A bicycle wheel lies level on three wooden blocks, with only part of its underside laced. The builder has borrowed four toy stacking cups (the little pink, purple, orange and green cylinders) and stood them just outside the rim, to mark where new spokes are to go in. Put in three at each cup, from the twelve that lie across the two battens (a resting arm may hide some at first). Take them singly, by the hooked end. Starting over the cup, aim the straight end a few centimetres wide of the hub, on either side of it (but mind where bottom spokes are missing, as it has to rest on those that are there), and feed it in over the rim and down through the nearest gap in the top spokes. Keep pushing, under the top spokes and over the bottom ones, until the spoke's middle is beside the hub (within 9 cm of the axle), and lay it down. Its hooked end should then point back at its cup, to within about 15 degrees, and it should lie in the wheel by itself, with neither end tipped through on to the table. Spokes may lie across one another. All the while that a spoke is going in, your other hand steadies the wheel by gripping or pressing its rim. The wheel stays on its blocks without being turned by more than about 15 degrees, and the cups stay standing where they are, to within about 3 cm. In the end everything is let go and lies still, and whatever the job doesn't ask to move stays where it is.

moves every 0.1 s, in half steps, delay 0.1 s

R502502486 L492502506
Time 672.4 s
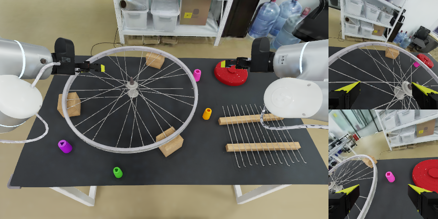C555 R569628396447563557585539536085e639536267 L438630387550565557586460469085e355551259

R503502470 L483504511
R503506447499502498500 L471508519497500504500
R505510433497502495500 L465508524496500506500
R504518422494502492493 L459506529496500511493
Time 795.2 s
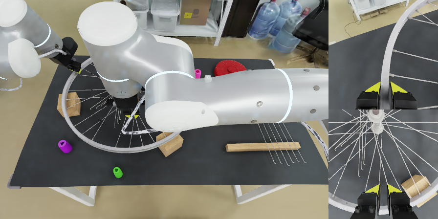C555 R483634338500599512600499506012e607568306 L405660412512594532593500464014e372556281

R572444491
R571476490
R575498490500498500500
R577514489
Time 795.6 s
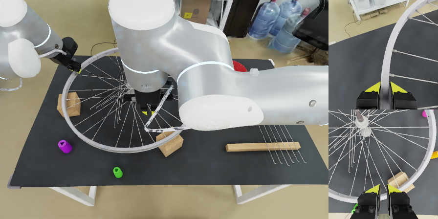C555 R497628336500599512600500507012e621566301 L405660412512594532593500464014e372556281

R574516488
R574516488500500500504
R574516488
R574518488
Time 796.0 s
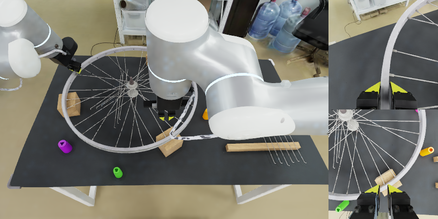C555 R510632333499599512600500508015e634567296 L405660412512594532593500464014e372556281

R574518488
R574518488
R574516488
R574516488
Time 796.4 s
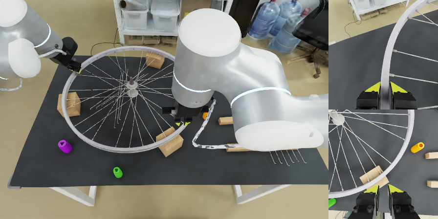C555 R523636331499599512600500508015e646568289 L405660412512594532593500464014e372556281

R574518488
R576518487500500500505
R576518487500500500505
R576518487
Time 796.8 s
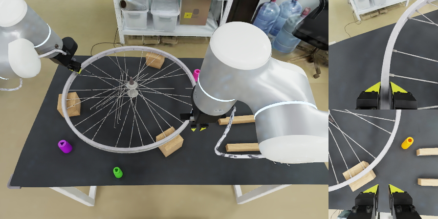C555 R536639328498599512600501509019e657568279 L405660412512594532593500464014e372556281

R576518487
R576520487
R576520487499502498500
R578520486
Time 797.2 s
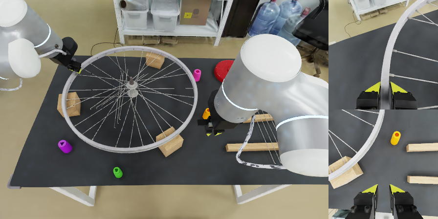C555 R549643326498599511600501510019e666567266 L405660412512594532593500464014e372556281

R576518487
R576518487
R575520485
R577520484499502498505
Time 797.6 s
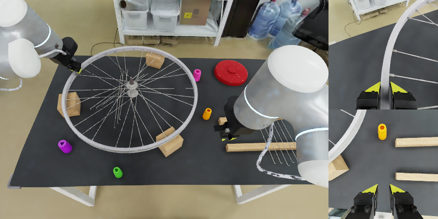C555 R562647324498599511600501510019e672564252 L405660412512594532593500464014e372556281

R580520485499502498505
R578520486
R580522485
R579522483
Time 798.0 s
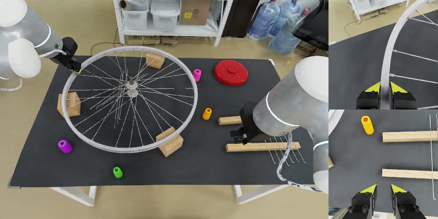C555 R575651321497599511599502511024e675559237 L405660412512594532593500464014e372556281

R581522482e492464421
R581522482e485460425
R576524482
R579524483498502496500
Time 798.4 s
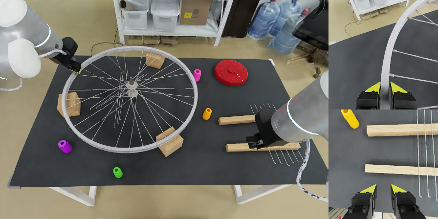C555 R589655319497599512599502511024e672551223 L405660412512594532593500464014e372556281

R581524482
R578524481497506495500
R569524481497506495500
R551520486
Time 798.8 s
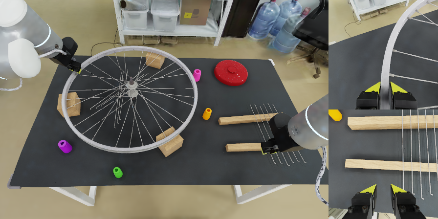C555 R601658317498599512599501511024e666543214 L405660412512594532593500464014e372556281

R543518488
R535516489
R531512491
R525510492
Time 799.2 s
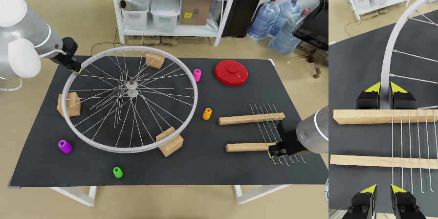C555 R608661316499599511599500511024e662539211 L405660412512594532593500464014e372556281

R517506494
R513506496
R512504496
R513506496
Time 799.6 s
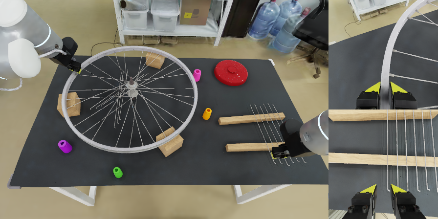C555 R610662315499599511599500510024e661538210 L405660412512594532593500464014e372556281

R513506496
R513506496
R510502497
R505500497
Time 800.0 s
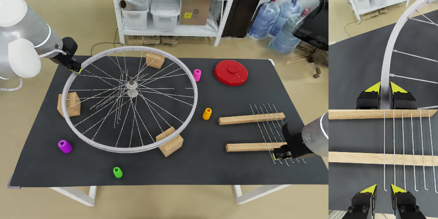C555 R612663315499599511599500510024e660537210 L405660412512594532593500464014e372556281

hold
hold
hold
R502516504500500500487
R501530506500500500487
